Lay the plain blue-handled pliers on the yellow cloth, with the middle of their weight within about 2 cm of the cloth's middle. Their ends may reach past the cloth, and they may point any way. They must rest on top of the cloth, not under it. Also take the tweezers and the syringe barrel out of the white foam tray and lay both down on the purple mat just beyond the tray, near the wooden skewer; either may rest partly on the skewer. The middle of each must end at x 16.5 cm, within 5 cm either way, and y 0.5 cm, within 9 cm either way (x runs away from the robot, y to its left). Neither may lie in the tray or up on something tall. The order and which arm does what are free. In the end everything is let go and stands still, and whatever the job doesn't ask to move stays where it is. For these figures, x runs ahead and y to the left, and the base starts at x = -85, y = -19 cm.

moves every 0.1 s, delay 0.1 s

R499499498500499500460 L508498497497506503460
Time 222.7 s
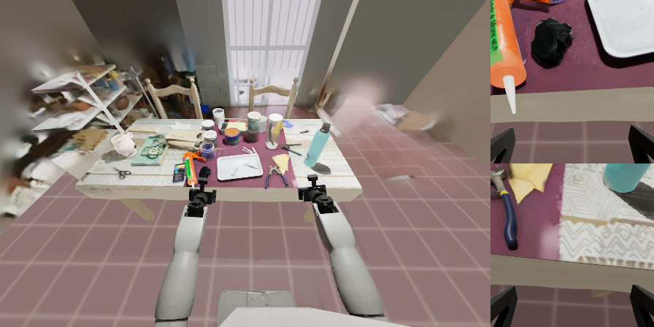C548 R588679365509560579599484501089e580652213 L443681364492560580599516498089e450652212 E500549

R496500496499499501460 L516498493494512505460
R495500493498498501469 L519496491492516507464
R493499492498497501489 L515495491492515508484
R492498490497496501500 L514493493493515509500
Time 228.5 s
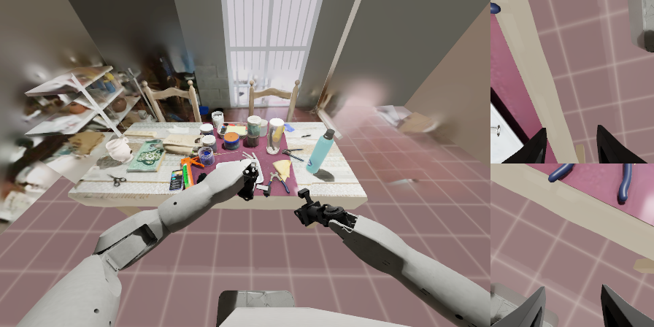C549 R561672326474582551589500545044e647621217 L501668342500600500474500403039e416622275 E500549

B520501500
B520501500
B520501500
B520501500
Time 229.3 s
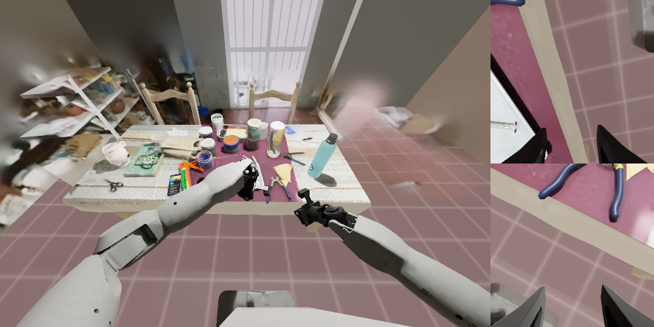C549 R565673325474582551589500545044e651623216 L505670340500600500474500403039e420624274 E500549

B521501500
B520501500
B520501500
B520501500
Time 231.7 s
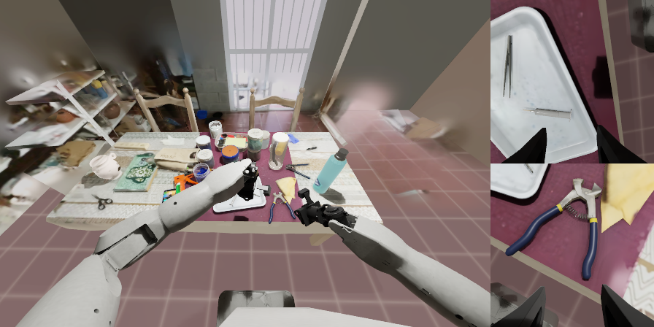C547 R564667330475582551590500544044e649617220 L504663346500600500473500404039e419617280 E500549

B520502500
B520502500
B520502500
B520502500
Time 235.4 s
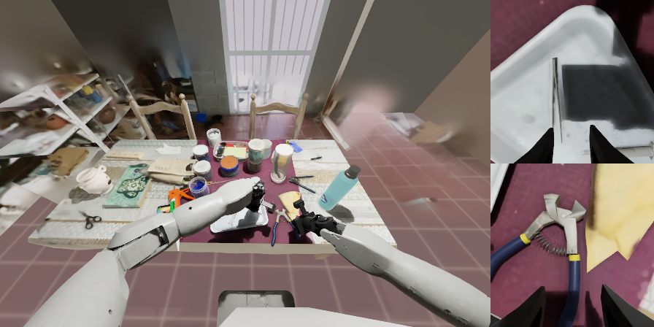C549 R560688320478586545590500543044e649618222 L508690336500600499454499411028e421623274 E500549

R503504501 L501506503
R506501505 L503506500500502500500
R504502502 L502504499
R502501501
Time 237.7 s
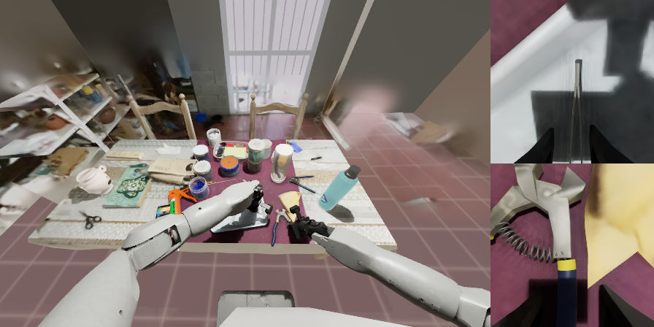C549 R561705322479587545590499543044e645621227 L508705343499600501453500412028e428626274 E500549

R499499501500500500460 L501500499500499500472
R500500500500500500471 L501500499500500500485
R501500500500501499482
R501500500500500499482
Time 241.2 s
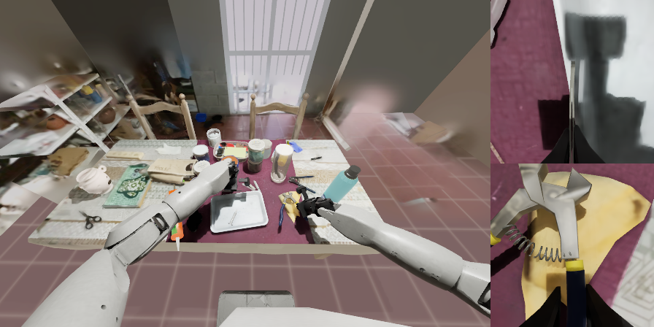C549 R570693342482588545592499539020e648614239 L477695367500600500501500400003e421620277 E500549

R505498512 L492504511500494500497
R508498512 L493503510501494500497
R507499509 L494502509501496500497
R504501506500501500490 L495502507500497499497
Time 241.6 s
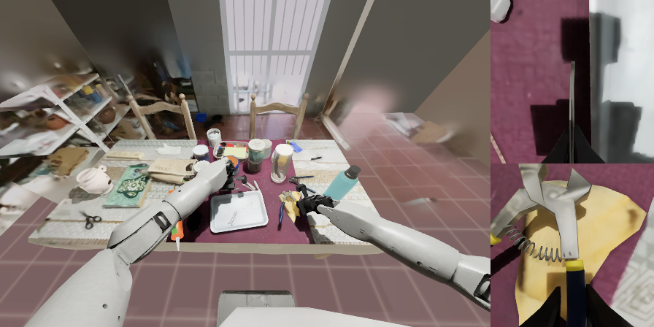C549 R571693345481588545592499540020e648612242 L473697371499600500509500400003e423620278 E500549

R504501505 L496502506500497499497
R504501505e503493507 L497501507
R503500506e503492508 L497502506501498500497
R504496509 L497502506500497500497
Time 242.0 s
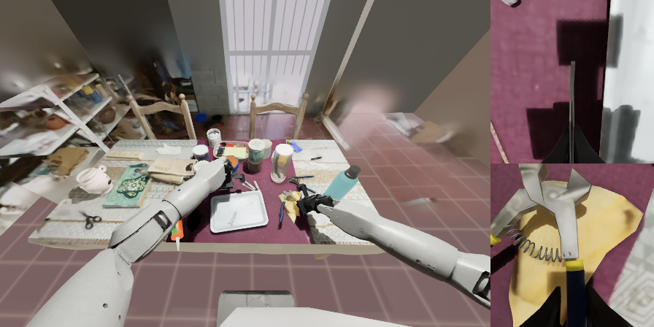C549 R571694345481588544592500539020e648612243 L471698372500600500512500401003e423620278 E500549

R507496509 L499500505
R506499505 L501499503
R503501501 L503498502
R503501501 L502498502
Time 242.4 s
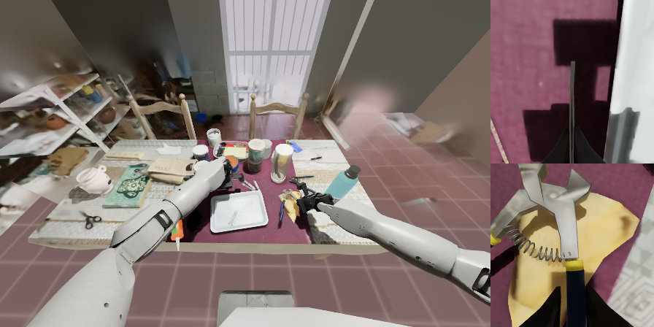C549 R572693347481587545592500539020e648611244 L470698373500600499515499401003e424620278 E500549

R502501500 L502498502
R502501500 L502498502
L502498502
L501499501
hold
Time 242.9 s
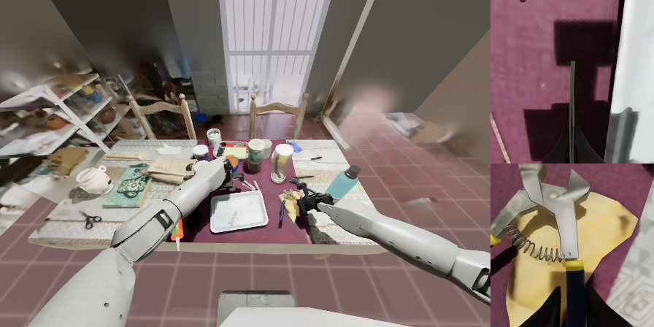C549 R572693347482588545592500539020e648611244 L470698374500600500514500401003e424620279 E500549

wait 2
R501506504 L498507502
R502513508500501500490 L497515503
R501515508 L497517502
R497514505 L501515500500501500497
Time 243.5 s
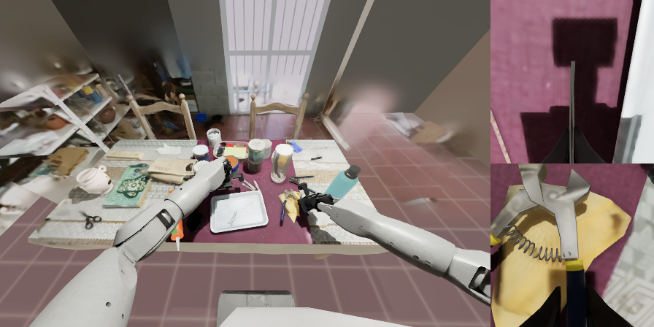C549 R575697349484588545593498538020e648611245 L469701375499600500515500401003e426621279 E500549

R493509502 L502512500
R495506502 L501510500
R496504502 L501507499
R496503502 L501506499
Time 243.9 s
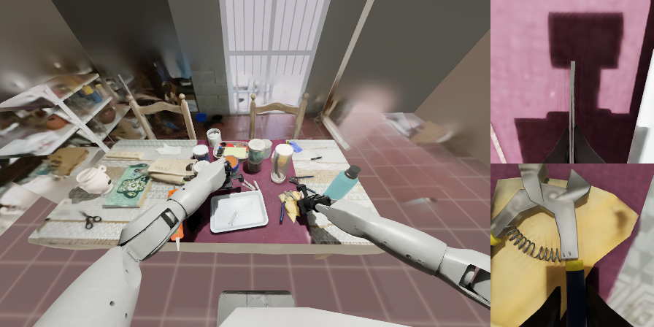C549 R575701350483588545593499538020e646613245 L469704376499600501515501401003e428621280 E500549

R496502501 L501504499
R496500500e501497504 L501503499
R496499501e501497504 L501502499
R498498501 L500502499
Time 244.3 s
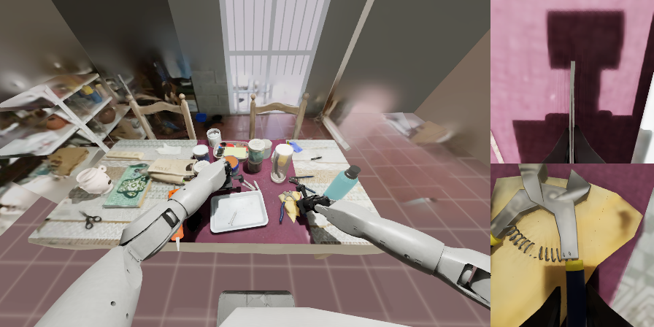C549 R574702350483588545593499538020e645613246 L469705377499600501515501401003e429621280 E500549

R499499501500500500522 L500501499500500500518
R499500499500500500522 L500501499500500500518
R499501499500500500519 L500501499500500500515
R501504496
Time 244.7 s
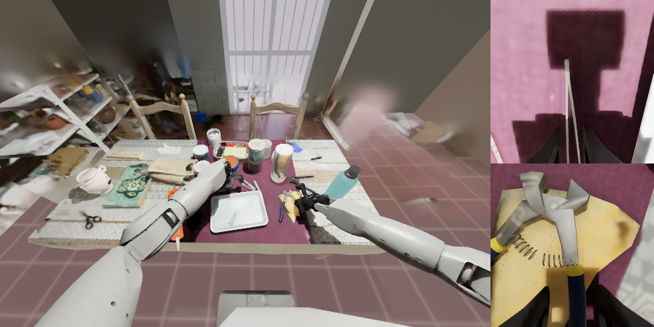C549 R573700351482587546593499538038e645613247 L469705376499600501515501401019e429621280 E500549

R501506495
R501504496
R501503497
R502492496 L500490500
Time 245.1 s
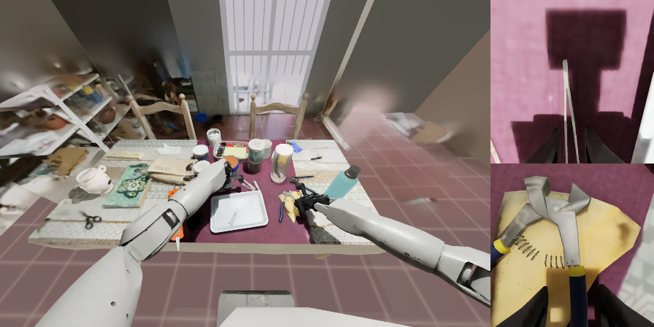C549 R573700351482587546593499538040e646612247 L469705376499600501515501401020e428621279 E500549

R502483494 L500481500
R506467487503499501500 L500466497501496497520
R511456484506499502500 L499458494503492495520
R515459479508499503500 L499465485503490494512
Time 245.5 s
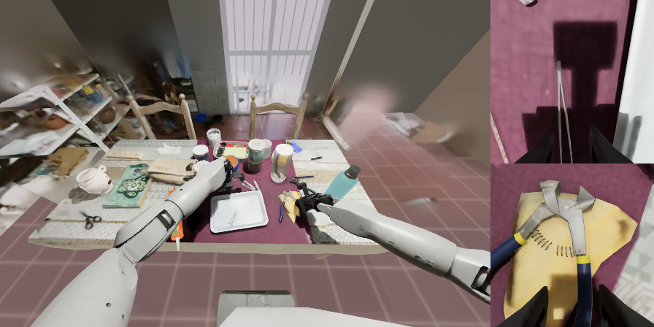C549 R572691348480586548592500539040e650609244 L471697375503600502518501402032e424621277 E500549

R518468478508499502500 L500480475503491494500
R515475477507499502500 L504492468502491494500
R512477477507499502500 L506504459501491494500e487524458
R510476478507499503500 L507505459502490493500e492528453
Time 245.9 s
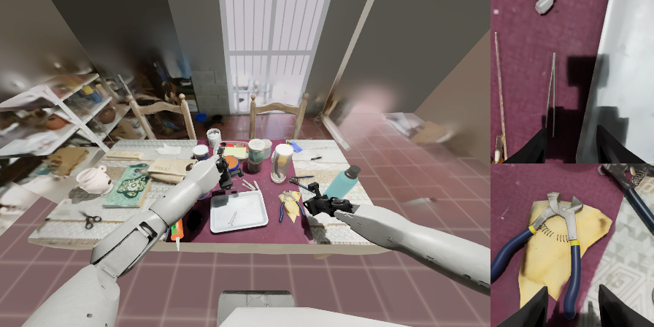C549 R577678340476579557592500540040e660598235 L472686368511599508531504405038e415623268 E500549

R509480483505499502500 L508505463503491493500e496526455
R508490491 L510508457502490492500e497527450
R504497498 L509509454502489492500
L509508458501490493500e522537440
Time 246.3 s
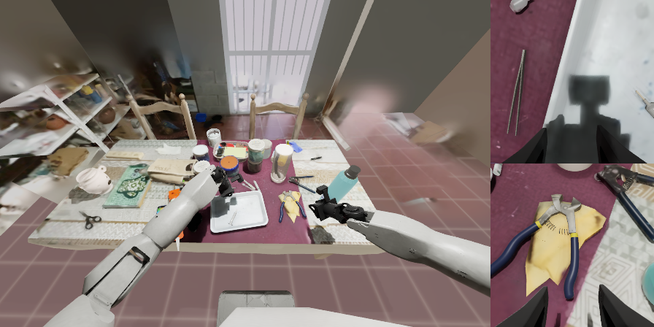C549 R580672335473575561592500540040e665590229 L475686357519597514543505410039e414632254 E500549

L512506457502489492500e536542432
L517506454502489491500e547543428
L517507453502489491500e548538428
L513507457501490492500e545531435
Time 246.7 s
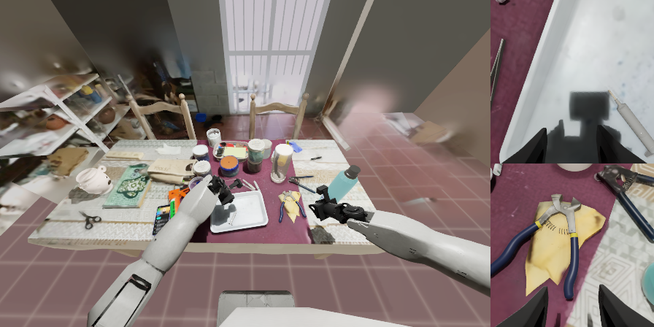C549 R580672335473575561591500540040e665590229 L477687348523595520551505414039e421642238 E500549

L510507462501491493500e541525442
L509506467501492494500e537519451
L511505474500495495500e533514462
L511504481500497496500
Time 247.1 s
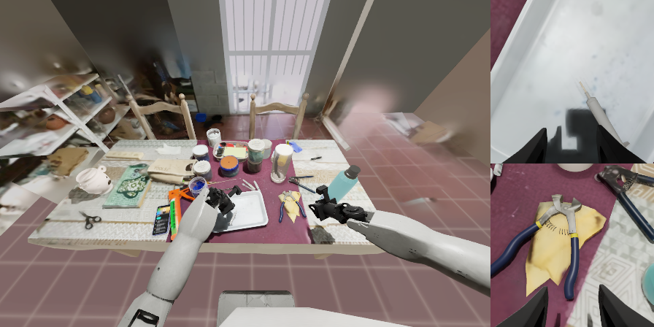C549 R580672335473575561591500541040e665590229 L478688338527593525561503421039e433650222 E500549

L509503488500499497500
L504497494501498498500
L501498494501498499500e529506485
L502499493501498498500e537507483
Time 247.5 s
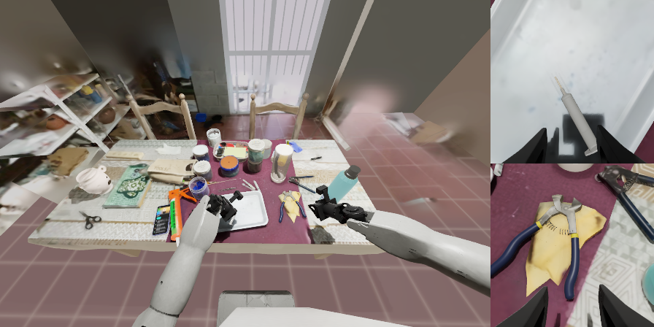C549 R580672335473575561591500541040e665590229 L480689333529592526563502423039e440652214 E500549

L509501491500499497500e536506485
L513503491499500497500
L506500498
hold
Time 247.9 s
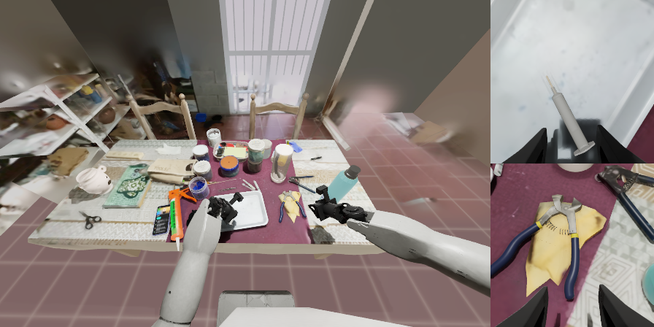C549 R580672335473575561591500541040e665590229 L482690330531591526565499424039e450654210 E500549

L499498502
L499498502
L499498501
hold
hold
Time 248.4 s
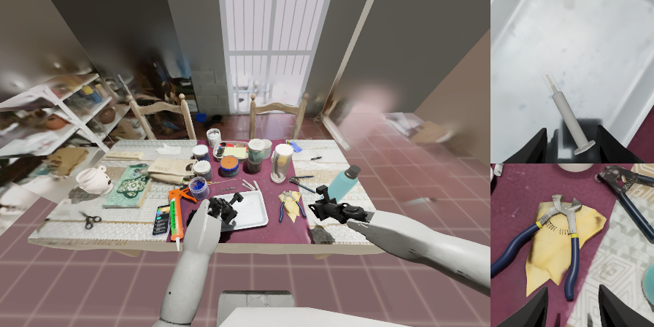C549 R580672335473575561591500541040e665590229 L482690330531591526565500424039e451654209 E500549

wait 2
L499509500502494498500
L498518499504488495500
L503525497504485493500e561500475
L512533487501487492500e562498474
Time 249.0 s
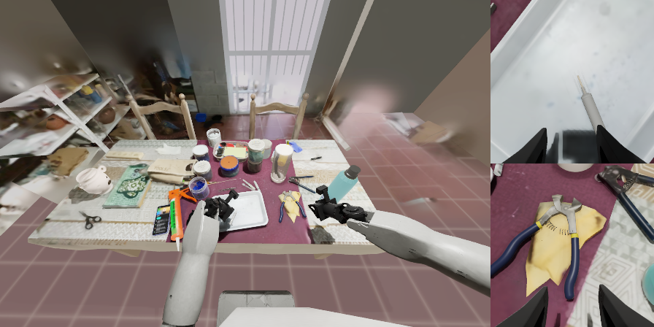C549 R580672335473575561591500541040e665590229 L477691334528589537573505432039e457654207 E500549

L511529492501491494500e545497484
L507525495500496496500e524498492
L505519496
L500512499
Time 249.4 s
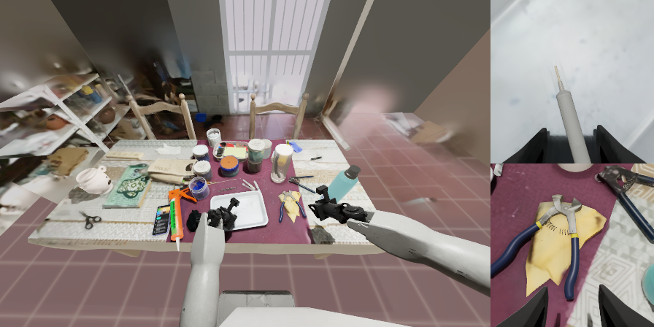C549 R580672335473575561591500541040e665590229 L480702330531587539579500438039e471653201 E500549

L501507500
L503505500
L503504499
L502502500
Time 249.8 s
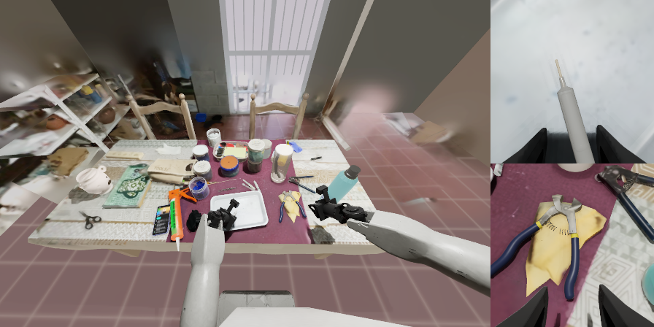C549 R580672335473575561591500541040e665590229 L480704330530587539579500438039e471653201 E500549

L502501500
L502501500
L501501500500499500461
L501501500500500500461
